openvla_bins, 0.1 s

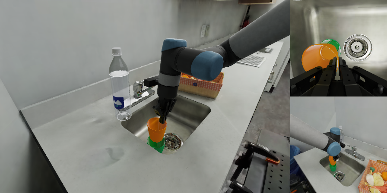R 73 90 588, -7 90 43, 68 -27 68, 5. Camera 552, -1 -86 -50

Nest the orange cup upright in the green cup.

128 128 128 128 128 128 1
